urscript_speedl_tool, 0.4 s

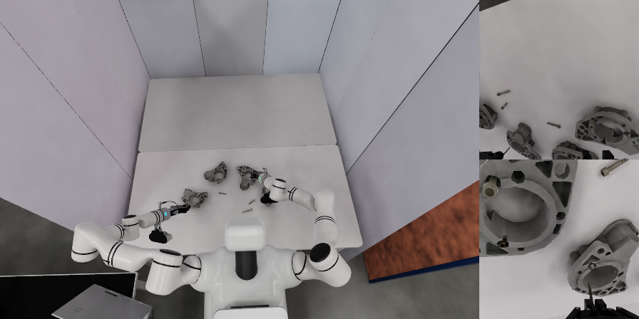R 73 1301 635, -25 76 60, -97 -20 -15, 6. L -267 1243 427, 46 74 49, -89 40 23, 19. Camera 1386, -1 88 48, 100 1 0

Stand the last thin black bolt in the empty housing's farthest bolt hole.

speedl(in_tool([-0.053, -0.009, 0.068, 0.11, -0.06, -0.53]), a=5) # right
rq_move(255) # right
speedl(in_tool([0.000, 0.000, 0.000, 0.00, 0.00, 0.00]), a=5) # left
rq_move(175) # left
